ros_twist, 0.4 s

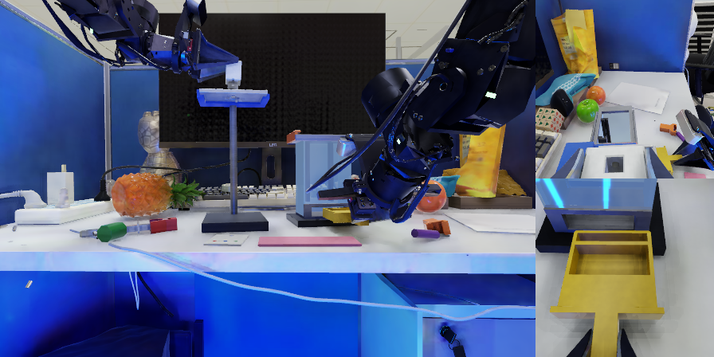R 435 -155 28, 82 12 -56, 15 -99 1, 14. L 530 49 298, 13 -98 -12, -99 -13 -1, 38. Camera -38 -13 99, 100 0 -2, 0 -100 -1

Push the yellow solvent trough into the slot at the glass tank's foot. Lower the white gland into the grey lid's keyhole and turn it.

right_twist: {linear: {x: 0.008, y: 0.002, z: 0.003}, angular: {x: -0.01, y: 0.00, z: 0.00}}
right_gripper: {position: 0.000}
left_twist: {linear: {x: 0.000, y: 0.000, z: 0.000}, angular: {x: 0.00, y: 0.00, z: 0.00}}
left_gripper: {position: 0.027}
